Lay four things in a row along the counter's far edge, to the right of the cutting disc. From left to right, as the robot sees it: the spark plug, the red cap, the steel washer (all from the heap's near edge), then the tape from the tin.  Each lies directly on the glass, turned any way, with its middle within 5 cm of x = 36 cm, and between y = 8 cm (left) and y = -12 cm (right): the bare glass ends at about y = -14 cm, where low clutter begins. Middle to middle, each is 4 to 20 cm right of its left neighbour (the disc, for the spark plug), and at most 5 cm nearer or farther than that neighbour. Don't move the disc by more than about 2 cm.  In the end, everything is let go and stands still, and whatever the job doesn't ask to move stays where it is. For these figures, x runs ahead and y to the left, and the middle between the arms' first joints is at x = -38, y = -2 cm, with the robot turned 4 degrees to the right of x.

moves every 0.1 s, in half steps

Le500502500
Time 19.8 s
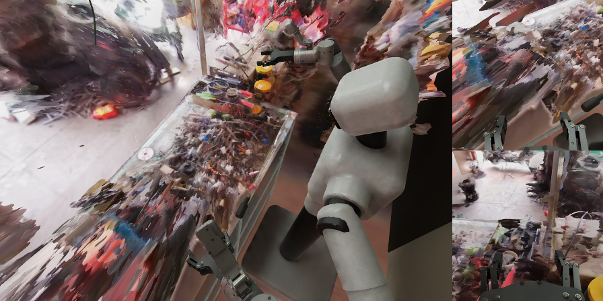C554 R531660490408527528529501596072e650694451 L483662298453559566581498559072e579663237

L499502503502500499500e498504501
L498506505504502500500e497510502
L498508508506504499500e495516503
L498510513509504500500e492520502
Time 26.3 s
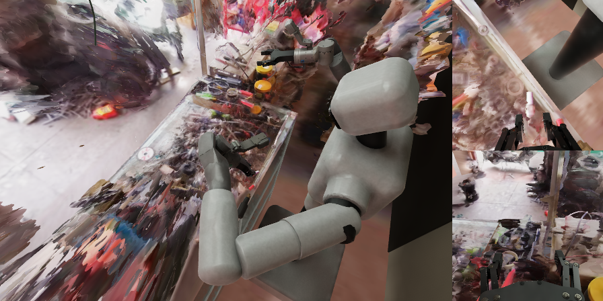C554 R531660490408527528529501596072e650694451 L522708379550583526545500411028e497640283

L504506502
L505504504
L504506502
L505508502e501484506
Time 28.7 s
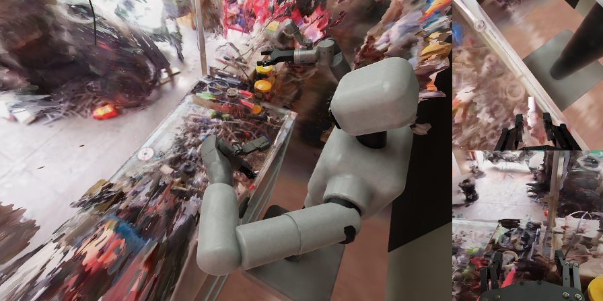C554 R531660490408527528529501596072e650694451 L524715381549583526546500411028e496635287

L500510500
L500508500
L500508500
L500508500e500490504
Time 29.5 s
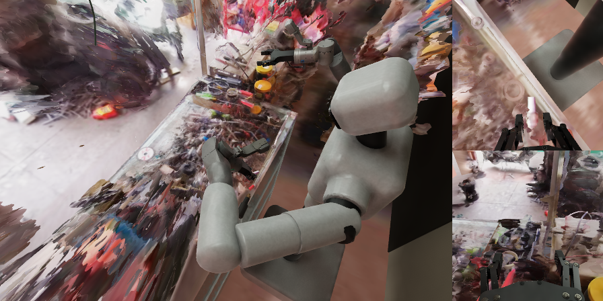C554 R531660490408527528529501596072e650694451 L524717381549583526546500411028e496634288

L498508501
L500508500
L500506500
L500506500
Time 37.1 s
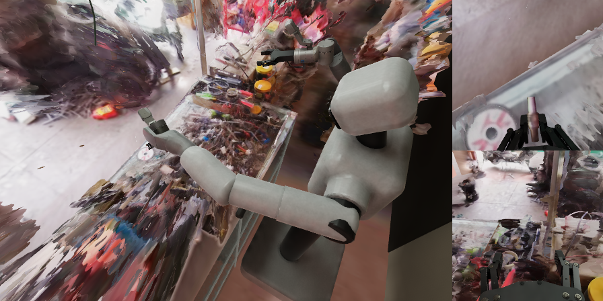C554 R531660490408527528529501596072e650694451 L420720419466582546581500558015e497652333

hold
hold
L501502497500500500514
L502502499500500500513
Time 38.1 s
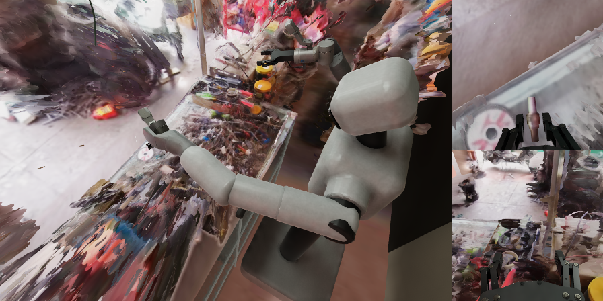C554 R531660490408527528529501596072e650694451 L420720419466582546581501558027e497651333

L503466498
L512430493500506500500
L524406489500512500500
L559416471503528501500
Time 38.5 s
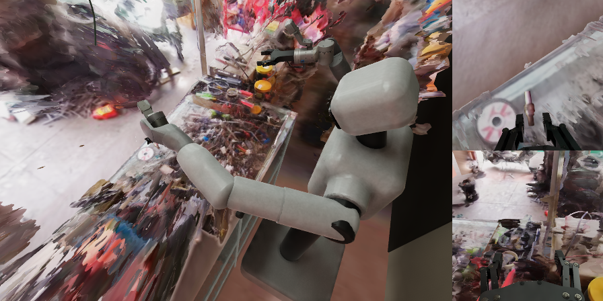C554 R531660490408527528529501596072e650694451 L425707417470582548585501553027e495644325

L593440457503544501500
L610472442500550500500
L616488446500552500500
L619500442500552500500
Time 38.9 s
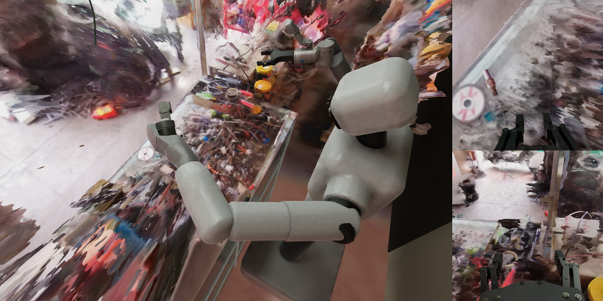C554 R531660490408527528529501596072e650694451 L446702407488582557598500519027e493637302

L617500438500552500500
L618498440500552500500
L616498441500552500500
L616498441500552500500
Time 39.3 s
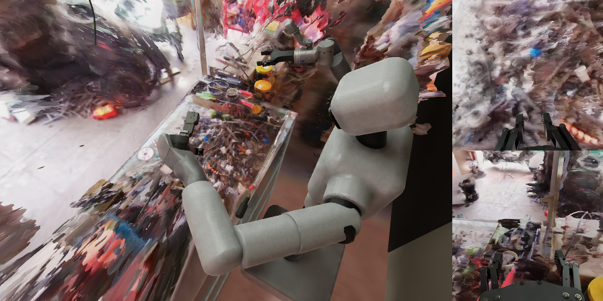C554 R531660490408527528529501596072e650694451 L470702395510582557598501481027e497634287

L616498441500552500500
L616498441502552499500
L616498441502552499500
L616498441500550500500
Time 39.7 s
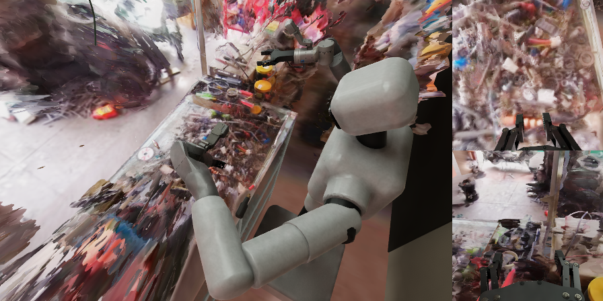C554 R531660490408527528529501596072e650694451 L494702383531581549584501446027e501633277

L617498443500550500500
L614504442502552499500
L614510442501552497500
L594538451499542498500
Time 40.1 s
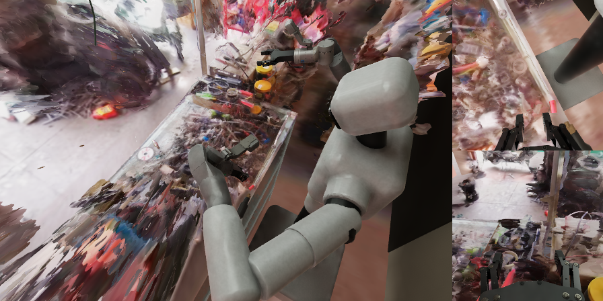C554 R531660490408527528529501596072e650694451 L516704372547581535560501420027e503634272

L573562463500532500500
L544562477499516498500
L524548489499506498500
L508526498e498494508
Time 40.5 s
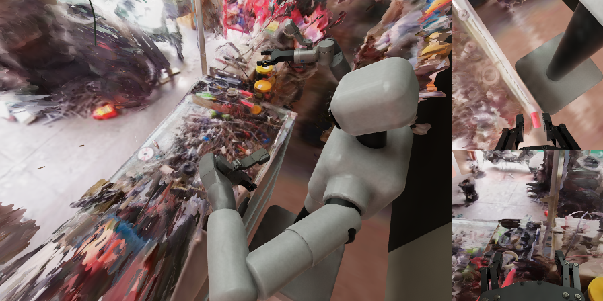C554 R531660490408527528529501596072e650694451 L524714368550581530551501414027e502636272

L506508499e499490507
hold
hold
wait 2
L502502499500486500500
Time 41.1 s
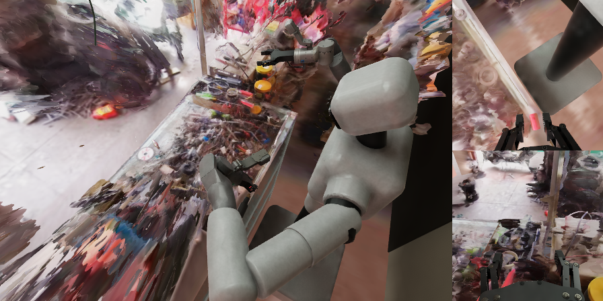C554 R531660490408527528529501596072e650694451 L524715368550581530552500415027e503635272

L501504497500472500500
L501510493499476498500
L502516495502484499500
L501520497500490500500
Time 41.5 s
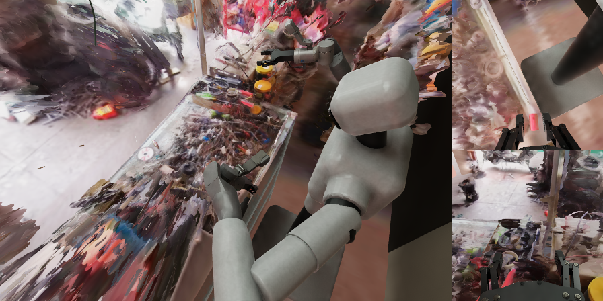C554 R531660490408527528529501596072e650694451 L524717367545581538564501423027e505637267

L502522496
L502516499
L500512500
L500506500500500500473
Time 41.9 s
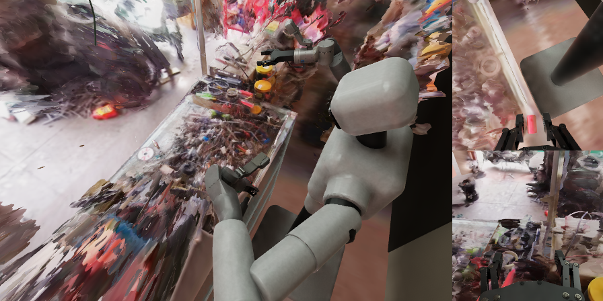C554 R531660490408527528529501596072e650694451 L524720367545581538564500423021e505638267

L497504499500500500473
L497502499500500500484
L497502499500500500491
L497502499500500500491
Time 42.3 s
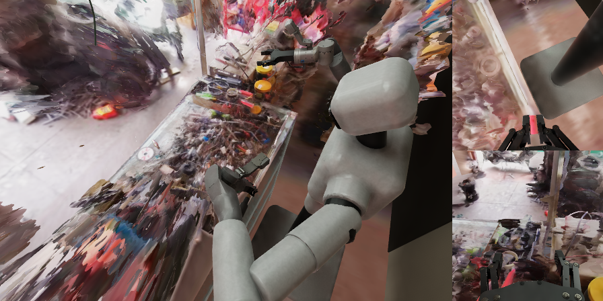C554 R531660490408527528529501596072e650694451 L524720367545581538564500423010e505638267

L497502499500500500491
L497486499
L497470499
L486436508501494502491
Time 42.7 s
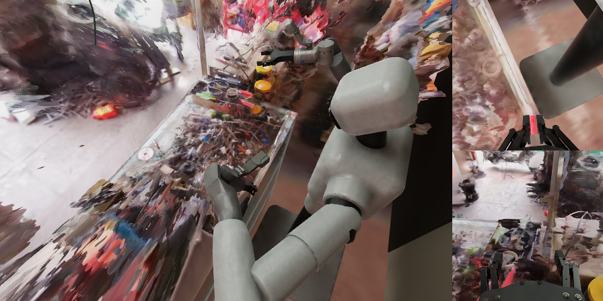C554 R531660490408527528529501596072e650694451 L524716367545581537565499424010e505637267

L478414515501490502491
L444422539501478502491
L414440556501466502491
L397470565502458503491
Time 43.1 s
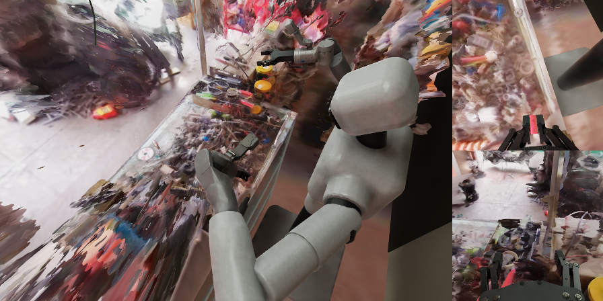C554 R531660490408527528529501596072e650694451 L512702375538581545577500437010e505633269

L392488568502456503491
L392500566498456501491
L395500566498456501491
L395502566500456500491
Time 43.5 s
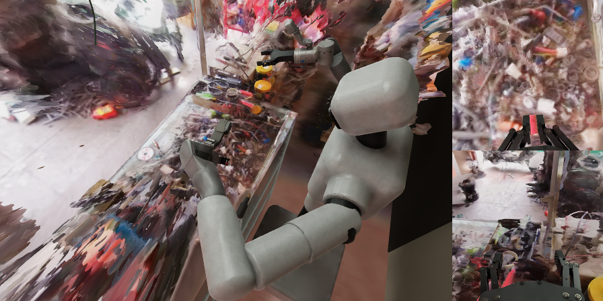C554 R531660490408527528529501596072e650694451 L491701389521581555593500464010e500632278

L395502566500456500491
L394502565500456500491
L397502565500456500491
L395502566498456501491
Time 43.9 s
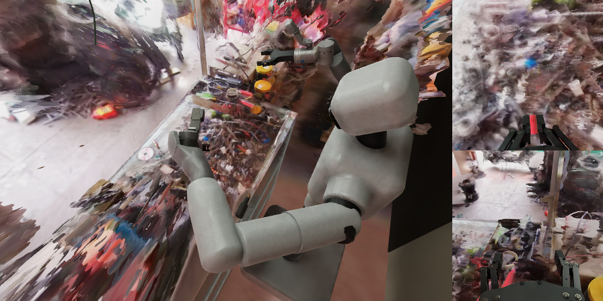C554 R531660490408527528529501596072e650694451 L469701402502581559600500496010e496633291

L397502565498458501491
L397500565500458500491
L395502566500456500491
L395502566500456500491
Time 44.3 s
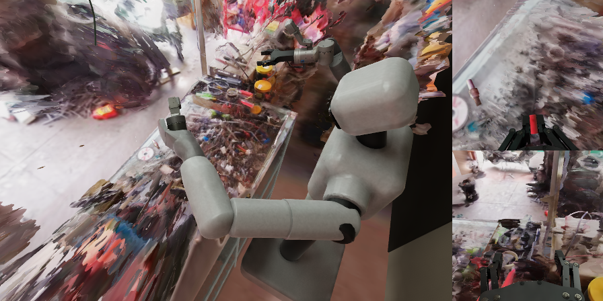C554 R531660490408527528529501596072e650694451 L448701416484581556596501527010e494636309

L398502567500456500491
L400520563500456500491
L404536561500458500491
L433568540499470498491
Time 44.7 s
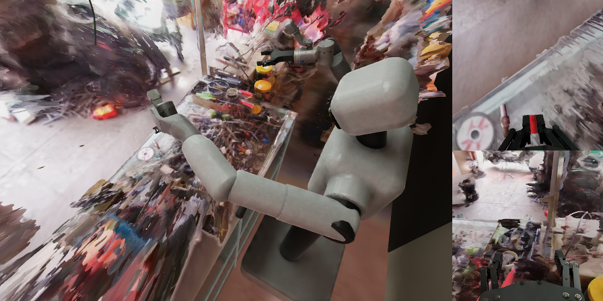C554 R531660490408527528529501596072e650694451 L429705429468581550585501553010e497643332

L458586524501480497491
L475580505499490498491
L488556500
L494530497
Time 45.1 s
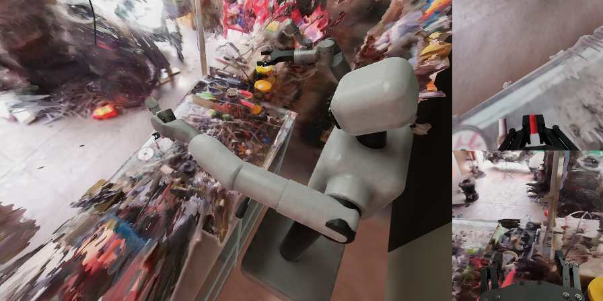C554 R531660490408527528529501596072e650694451 L425718431466581548581500558010e502652344

L496520498
L499512498
L499508498
L500504500500498500514
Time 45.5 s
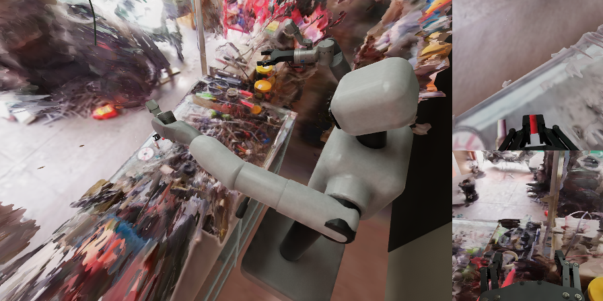C554 R531660490408527528529501596072e650694451 L425720431465581547581500558010e503653345

L499504498500498500513
L502504499500500500511
hold
hold
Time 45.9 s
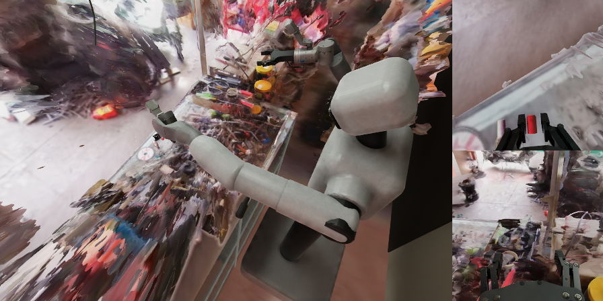C554 R531660490408527528529501596072e650694451 L425720431465581548581501558021e503653344

hold
hold
L501486497
L502468499
L512432498499508498500
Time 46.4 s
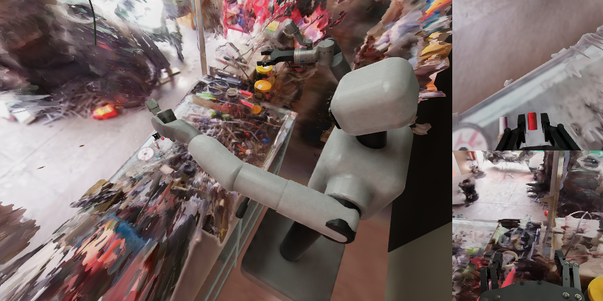C554 R531660490408527528529501596072e650694451 L426716430466582547582500558022e501650341

L522406494500514500500
L554412481500532500519
L589434470497550499519
L608468459495558498513
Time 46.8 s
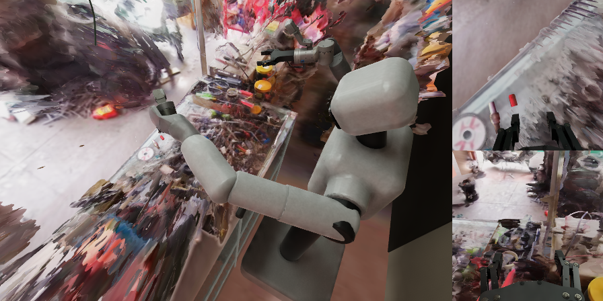C554 R531660490408527528529501596072e650694451 L439702426480583553594500535039e496638327

L612486459495560498500
L613498456493560499500
L612498457494560501500
L612498457496560500500
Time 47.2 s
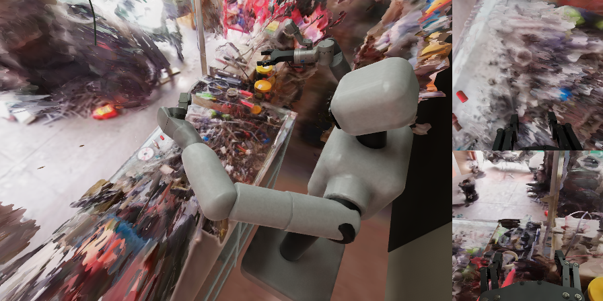C554 R531660490408527528529501596072e650694451 L462702418504585553600500491040e495631314

L612498457494560501500
L607498458494560501500
L606496460495560503500
L597498461495560503500
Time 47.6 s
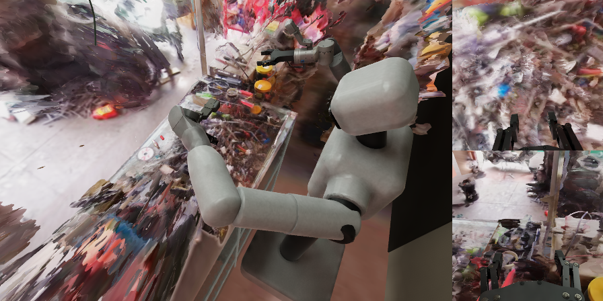C554 R531660490408527528529501596072e650694451 L484702409525587543586500450040e496626309

L597498464497560502500
L587498467498560504500
L583498469498560504500
L580498471498560504500
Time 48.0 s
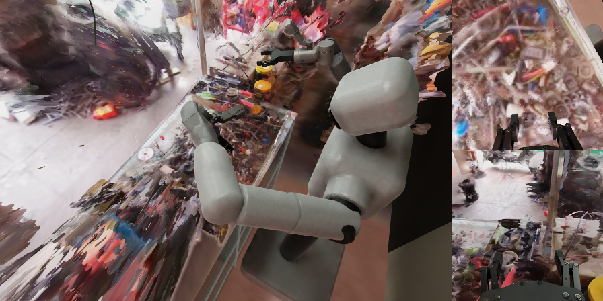C554 R531660490408527528529501596072e650694451 L500702403537588530562501421040e497623309

L582500470498560504500
L582498470498560504500
L582498470498562504500e518468531
L580502471500562504500e521464537
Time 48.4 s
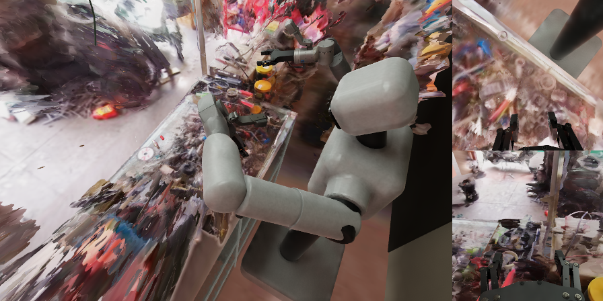C554 R531660490408527528529501596072e650694451 L519702396544589508517501401040e499620314

L576508468499560507500
L567538471498550505500
L559564478499542503500
L537562484498526501500e511496540
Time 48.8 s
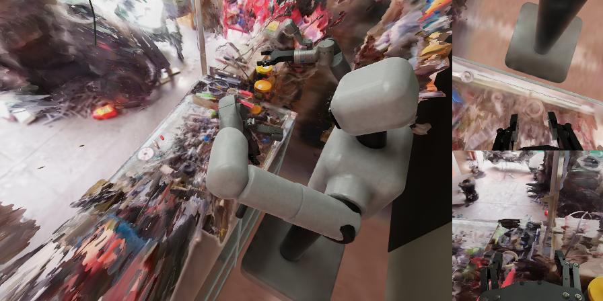C554 R531660490408527528529501596072e650694451 L531710391542591494484501401040e501618320

L517548490497512499500e514488533
L500524496
L496510498
L498502501
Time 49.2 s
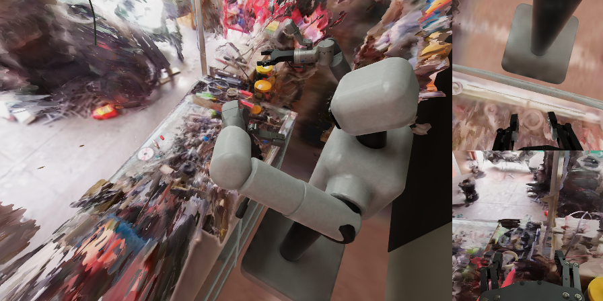C554 R531660490408527528529501596072e650694451 L532715390542591492481500402040e502617324

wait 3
L498502501
L498504501
L500506500
L500508500
L499508498e507490508
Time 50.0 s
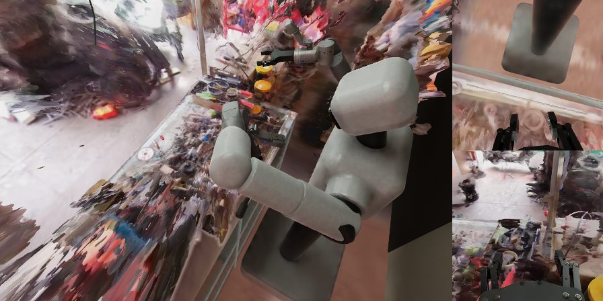C554 R531660490408527528529501596072e650694451 L532716391542591492481500402040e502617324

L499508498e507490508
L497504499
L500504500
L500504500
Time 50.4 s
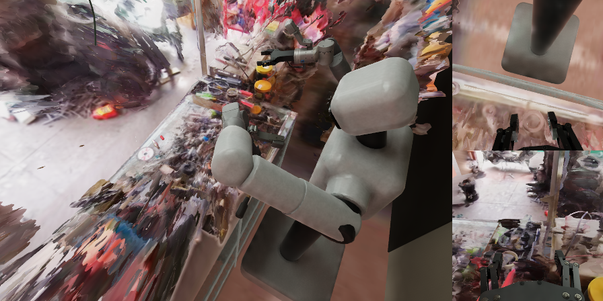C554 R531660490408527528529501596072e650694451 L532717390541591492481500402040e503616325

L500506500
L500508500
L500508500
L500506500
